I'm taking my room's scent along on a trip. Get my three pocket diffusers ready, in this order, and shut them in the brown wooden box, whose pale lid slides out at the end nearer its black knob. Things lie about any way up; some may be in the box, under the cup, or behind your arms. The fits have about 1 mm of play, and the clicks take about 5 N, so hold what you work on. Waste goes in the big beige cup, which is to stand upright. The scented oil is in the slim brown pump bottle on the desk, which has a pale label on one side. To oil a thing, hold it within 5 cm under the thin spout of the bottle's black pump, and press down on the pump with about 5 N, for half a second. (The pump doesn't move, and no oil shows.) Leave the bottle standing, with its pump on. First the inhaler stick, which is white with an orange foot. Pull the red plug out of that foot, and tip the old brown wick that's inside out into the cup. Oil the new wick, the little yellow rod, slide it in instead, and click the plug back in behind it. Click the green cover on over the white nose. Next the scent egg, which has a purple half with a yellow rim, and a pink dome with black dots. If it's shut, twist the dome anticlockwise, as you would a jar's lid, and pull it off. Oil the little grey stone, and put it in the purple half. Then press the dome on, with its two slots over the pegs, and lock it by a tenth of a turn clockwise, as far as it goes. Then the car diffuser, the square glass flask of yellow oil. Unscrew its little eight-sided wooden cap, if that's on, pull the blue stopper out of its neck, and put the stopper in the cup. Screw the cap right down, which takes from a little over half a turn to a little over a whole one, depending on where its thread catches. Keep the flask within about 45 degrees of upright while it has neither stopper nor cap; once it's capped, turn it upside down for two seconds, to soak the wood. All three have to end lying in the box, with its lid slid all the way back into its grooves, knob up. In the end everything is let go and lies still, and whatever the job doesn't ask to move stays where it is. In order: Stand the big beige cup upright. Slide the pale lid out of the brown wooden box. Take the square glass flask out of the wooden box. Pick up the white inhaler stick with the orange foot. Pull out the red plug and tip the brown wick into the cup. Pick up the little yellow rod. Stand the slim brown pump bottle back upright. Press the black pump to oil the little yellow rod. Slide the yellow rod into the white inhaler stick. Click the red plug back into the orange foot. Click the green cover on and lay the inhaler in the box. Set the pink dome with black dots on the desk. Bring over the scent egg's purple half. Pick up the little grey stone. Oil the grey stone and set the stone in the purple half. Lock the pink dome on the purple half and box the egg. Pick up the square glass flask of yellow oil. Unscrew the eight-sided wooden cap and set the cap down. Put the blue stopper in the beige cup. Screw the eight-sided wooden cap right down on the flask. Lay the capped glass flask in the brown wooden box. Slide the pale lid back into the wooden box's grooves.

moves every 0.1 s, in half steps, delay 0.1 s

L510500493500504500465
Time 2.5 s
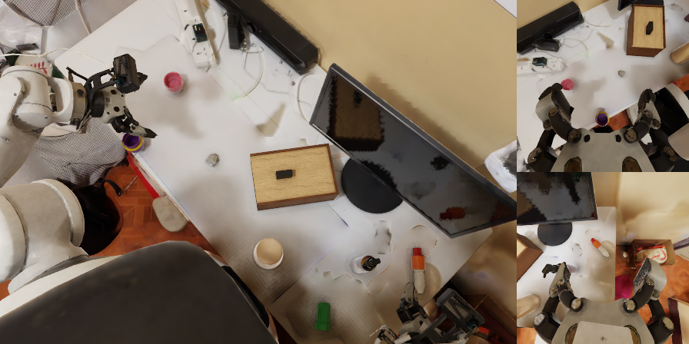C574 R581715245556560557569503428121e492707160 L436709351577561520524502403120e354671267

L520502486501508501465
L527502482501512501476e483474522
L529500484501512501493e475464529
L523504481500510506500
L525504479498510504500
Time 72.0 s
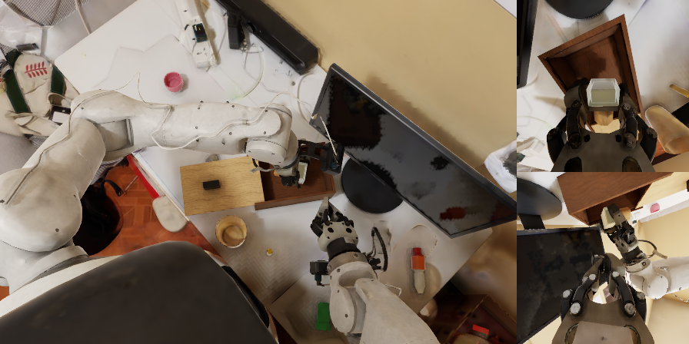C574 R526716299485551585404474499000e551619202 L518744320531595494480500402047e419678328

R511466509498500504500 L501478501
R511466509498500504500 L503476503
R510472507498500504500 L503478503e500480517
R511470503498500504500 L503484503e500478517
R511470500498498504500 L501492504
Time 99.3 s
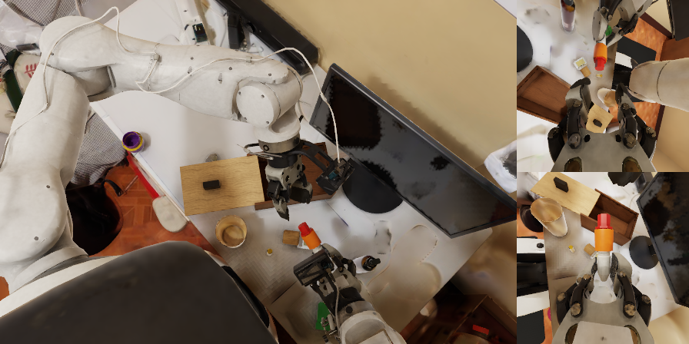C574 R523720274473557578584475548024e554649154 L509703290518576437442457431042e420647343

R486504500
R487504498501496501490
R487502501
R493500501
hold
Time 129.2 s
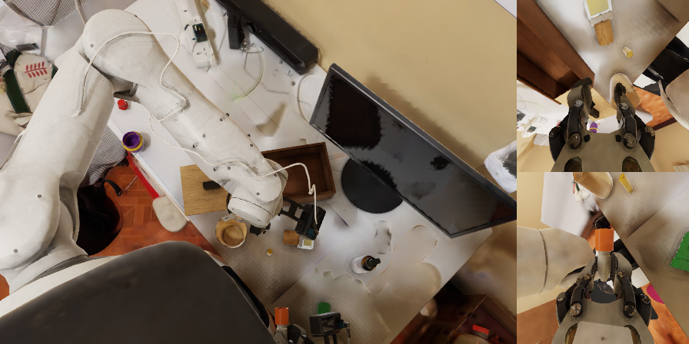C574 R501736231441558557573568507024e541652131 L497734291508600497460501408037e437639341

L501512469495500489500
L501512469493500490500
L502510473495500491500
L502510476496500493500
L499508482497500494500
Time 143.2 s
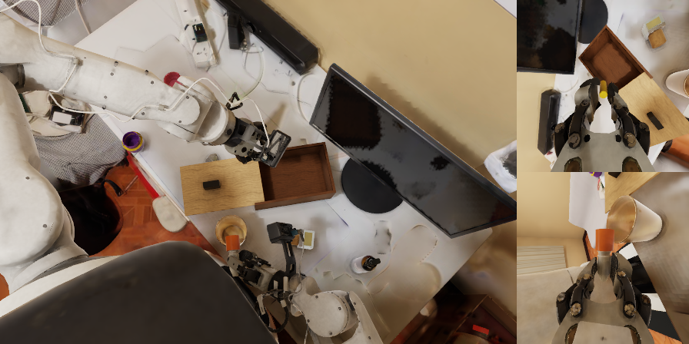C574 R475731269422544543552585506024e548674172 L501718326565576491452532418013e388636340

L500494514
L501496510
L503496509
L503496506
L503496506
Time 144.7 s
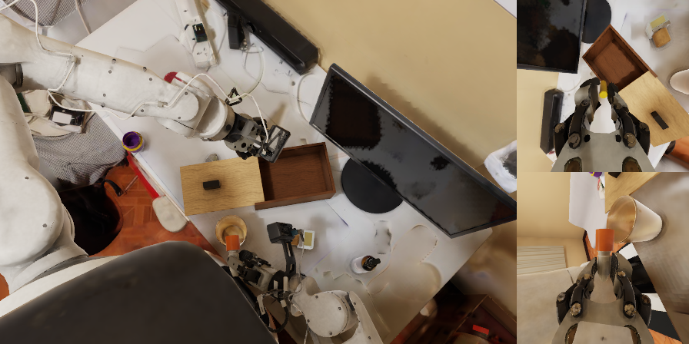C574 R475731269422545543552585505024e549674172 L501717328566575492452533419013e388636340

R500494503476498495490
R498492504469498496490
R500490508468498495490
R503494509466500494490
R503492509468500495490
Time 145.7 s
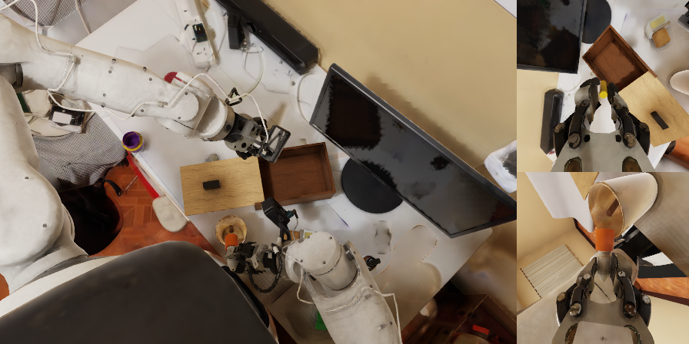C574 R474729270425566509558571459024e549669193 L501717328566575492452533419013e388636340

R501494513480500497490
R503496511480500497490
R503498509470502495490
R501496510480500497490
R506498506
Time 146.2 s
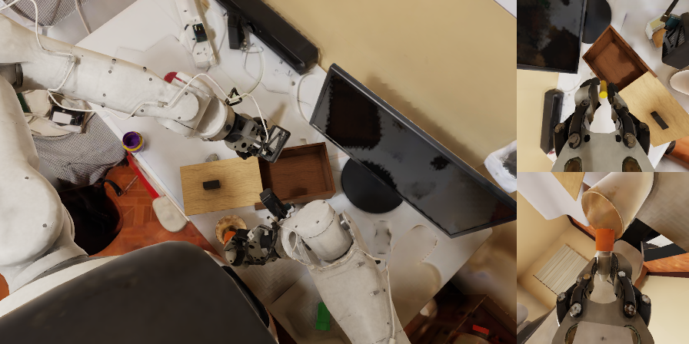C574 R474728273427568494559558444024e546666204 L501717328566575492452533419013e388636340

R506502500
hold
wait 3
R501488501
R501476501
R501474501
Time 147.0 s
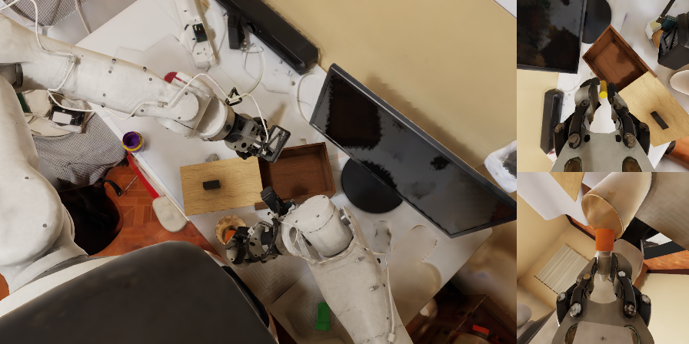C574 R474727273427568492560557443024e545666206 L501717328566575492452533419013e388636340

R510478499504502499490
R518480499506502497490
R524480499507502499490
R524480499509502497490
R524480499507502499490
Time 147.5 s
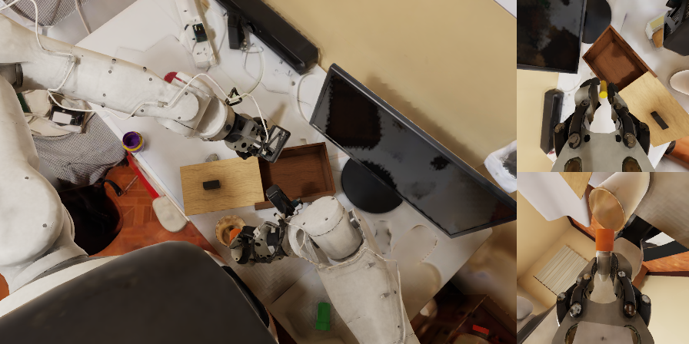C574 R478721273428569496559559445024e548663203 L501717328566575492452533419013e388636340

R525486501509502497490e515480483
R528492501509502497490e515482481
R530496496507502496490
R530498496509504497490
R530496499510504496490
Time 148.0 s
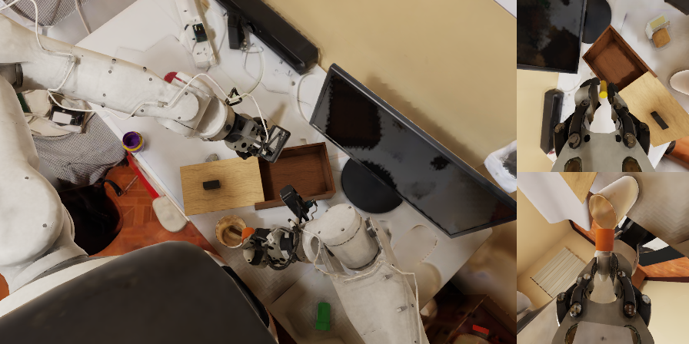C574 R484719273429571502560561448024e551659198 L501717328566575492452533419013e388636340

R530496499510502496490
R530494499509502497490
R530494499509504497490
R530494499509502497490
R530496499509502497490 L501500499
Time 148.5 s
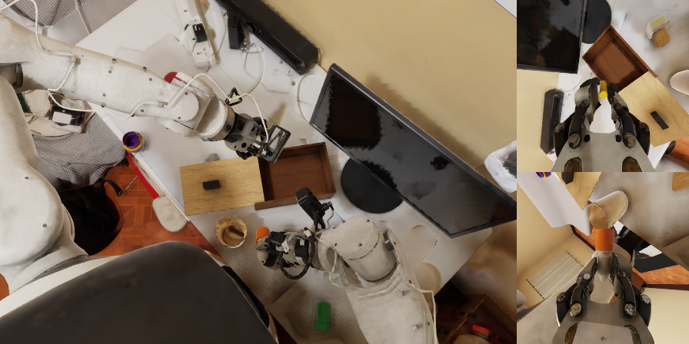C574 R492718273431572510560564451024e554658192 L501717328566575492452533419013e388636340

R531496501510504496490
R531496498510504496490 L503500497
R530494499509502497490
R530494499509502497490 L502500496500500497490
R530494499509502497490 L502500496
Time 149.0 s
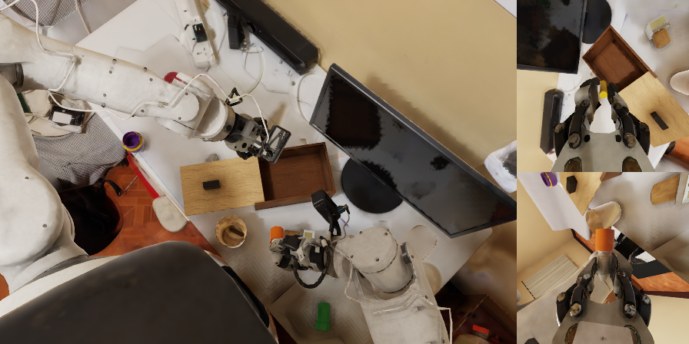C574 R499718273433573517560566455024e555657186 L502717328566575492453533418013e388636340

R531496498509504497490 L499502496
R530496499510504496490 L500502494
R530496499510502496490 L503502492497500500490
R530494499509502497490 L503502489496498498490
R531494501509504497490 L505502487
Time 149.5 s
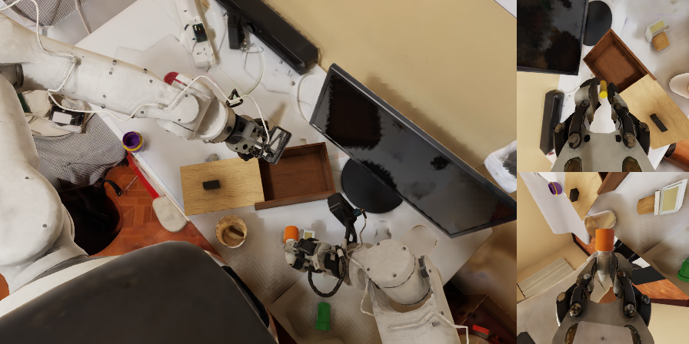C574 R507717272435572524561568459024e556656180 L502716327567574492454533418013e388636340

R533494499509504497490e499508476 L505504485497500497490
R531496498509502497490e499508476 L505504485
R528496498510502499490 L503504486497500497490
R530498499509504497490 L505502487
R533498499509504497490 L505504485497498497490
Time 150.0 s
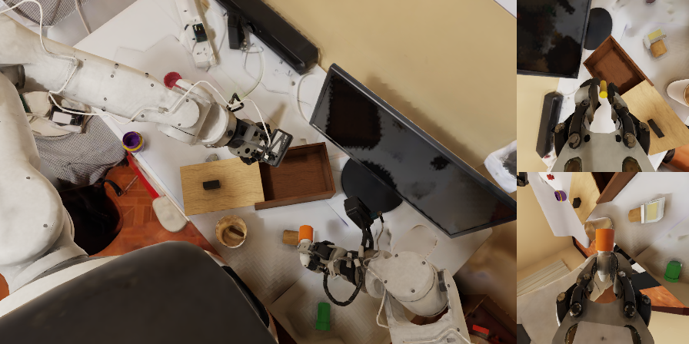C574 R514716272438572531562570463024e556657175 L504716324569571491456533417013e389636340

R530498499509504497490 L508502479496498496490
R533498499509504497490 L508504476494498497490
R531498498509504497490 L508504476494498497490
R533498499509504497490 L508502476496498496490
R533498499509504497490 L508502476494498494490
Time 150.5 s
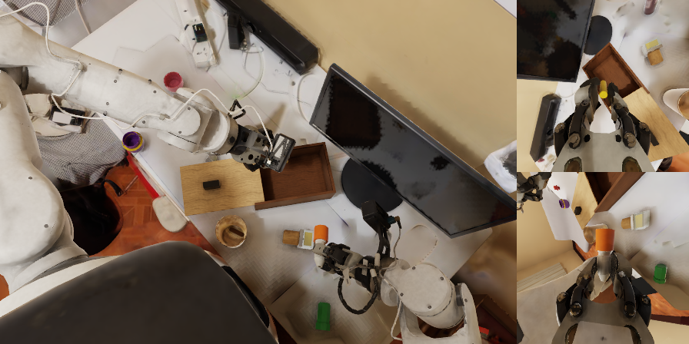C574 R522715272440570538562571468024e556656171 L506716321573568492459533415013e390637341

R533496499509504497490 L508504476494500494490
R531498498509504497490 L506504478494500497490
R531498498509504497490 L509504475494498497490
R531498498509504497490 L513502473494496494490
R533498499509504497490 L512502469494498494490
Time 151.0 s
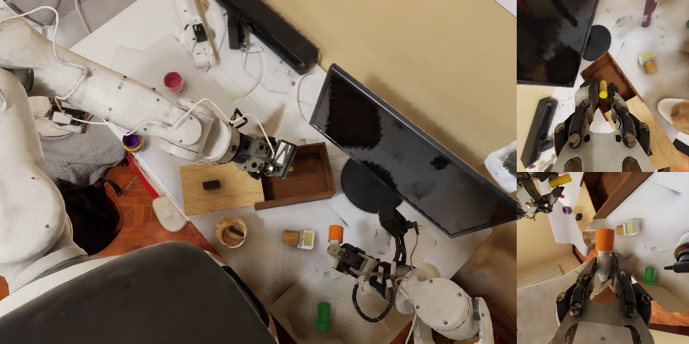C574 R529714272442568545563572472024e556656167 L509715316576564491463531412013e392639341

R533498499509504497490 L509504469494498494490
R534498498509504497490 L511502471493498493490
R534498498507504496490 L511504471493498493490
R533498499507504496490 L511504471493498496490
R530496499509502497490e495512489 L509504469493498496490e507522499
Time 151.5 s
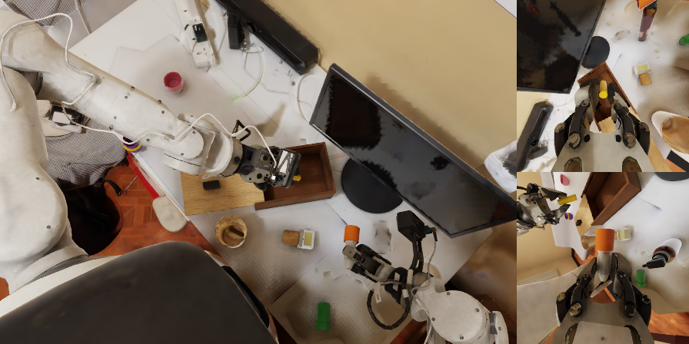C574 R537713272445566552564573476024e555656164 L512715310580559491468529410013e395642342

R531498498509504497490e495512489 L512502472494498494490e507524499
R531498498509504497490 L512504472494496494490
R534498498509504497490 L513502471493498493490
R534498498509504497490 L512502469493498493490
R534498498509504497490 L512504475494496494490
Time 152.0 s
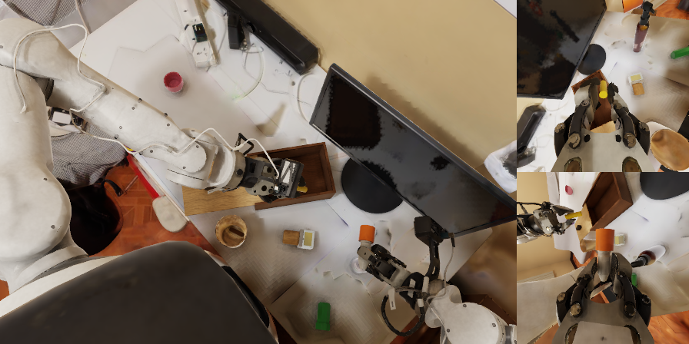C574 R544712272448563558566573480024e554657161 L516715304584553490472527408013e398646342

R531498498509504497490 L512506472494498494490
R533498499509504497490 L512504469494498494490
R531498498509504497490 L510506473494498494490
R521500499 L512508472493498493490
R509502497 L513512473494496494490
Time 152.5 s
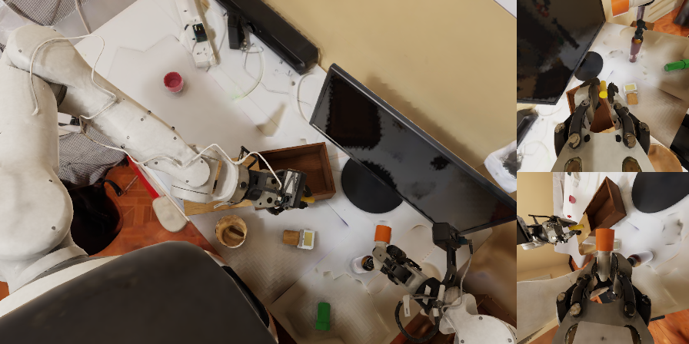C574 R551711272451559564567573484024e554657160 L519715298588547491477524406013e402651342

L512514472494496494490
L511512471493498493490
L512512472494498494490
L512512472494496494490e513538488
L513512471493496493490e512540486
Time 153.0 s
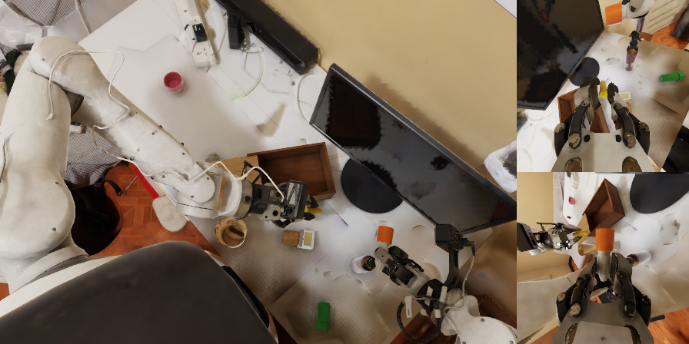C574 R552711271451559564567573484024e554657159 L523716292591541492482521404013e407657340

L509510480496498496490
L509510483496498496490
L512510480496496493490
L512516472494496494490
L512516472494496494490
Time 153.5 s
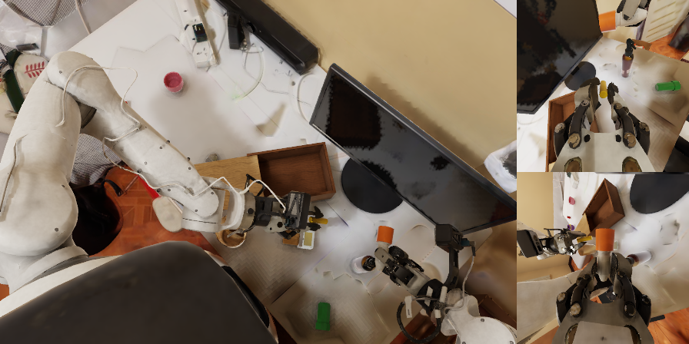C574 R552711271451559564567573484024e554658159 L526718286593536493486517403013e410664338

L512516475494496494490
L512516475494498494490
L513514473493498493490
L510512482494496494490e502534479
L509514480496496496490e501536477
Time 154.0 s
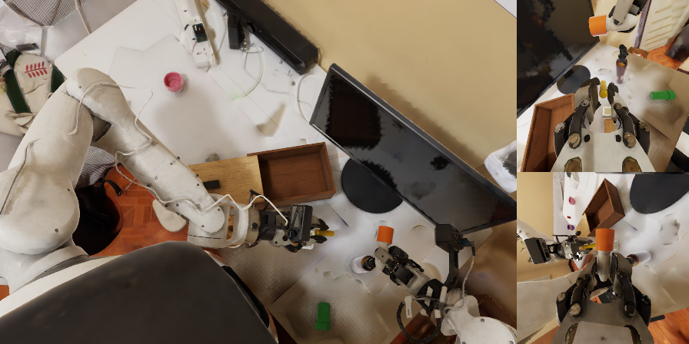C574 R552711271451559564567573484024e554658159 L529721280595529494489514401013e414671334

L510516479496496496490
L512516475494496494490
L513514476493496493490
L515516475494496494490
L513518476494496494490
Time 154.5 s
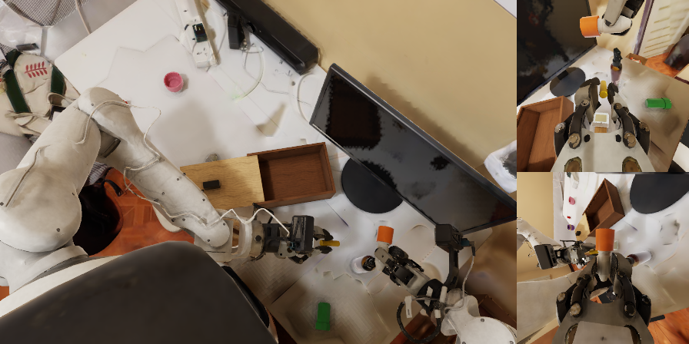C574 R552711271451559564567573484024e554658159 L532723275597524496494510401013e416679328

L512516475496496493490e497538465
L509516480496496496490e492534466
L507516482494498497490
L509510483496498496490
L509510483496498496490
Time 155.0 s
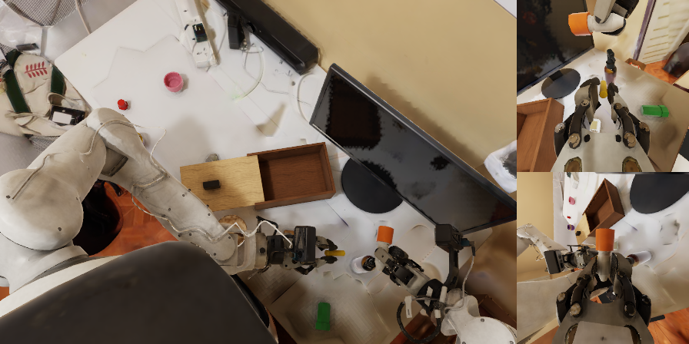C574 R552711271451559564567573484024e554658159 L535726270598519498497506400013e417686321

L507510485496498496490
L506512489e494522473
L505510487497498497490e492522472
L504510490496496498490
L506508489
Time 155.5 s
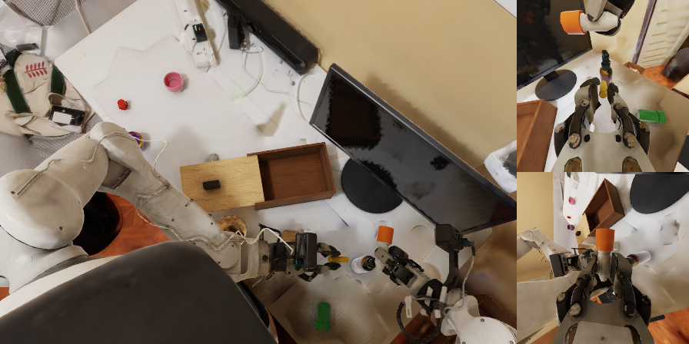C574 R552711271451559564567573484024e554658159 L537728267599515499498504400013e417690316

L504506490497498497490
L503506492
L503510492499498499490
L506508492e493516476
L504508490497498497490e491516476
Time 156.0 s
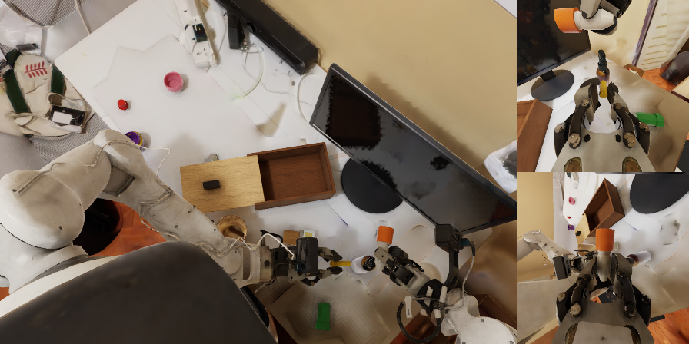C574 R552711271451559564567573484024e554658159 L538729265599513500500503400013e418692313

L502510493
L503508492
L503506492497498497490
L504506490
L503510492
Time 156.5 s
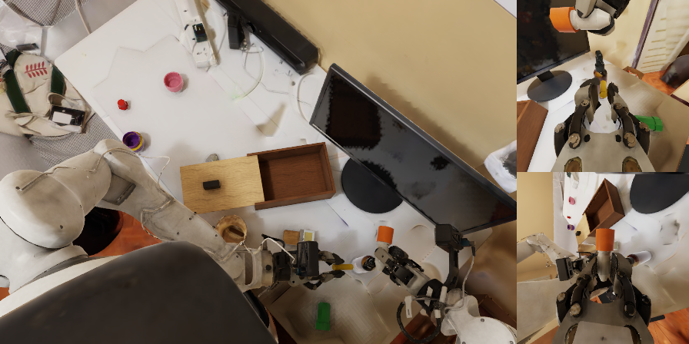C574 R552711271451559564567573484024e554658159 L539730263599511501501501400013e417695309

L502506496e493508484
L500504497e492506489
L499504499
hold
hold
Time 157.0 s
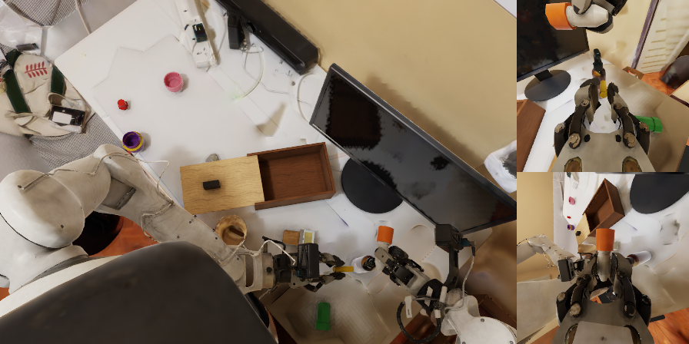C574 R552711271451559564567573484024e554658159 L539730262599511501501501400013e417696307

R501502501 L506502500
R500506503 L510502502497500500490
R500510503499498501490 L516502502
R499512501 L518500505
R500514500 L518500505500498497490
R500510500 L513500505
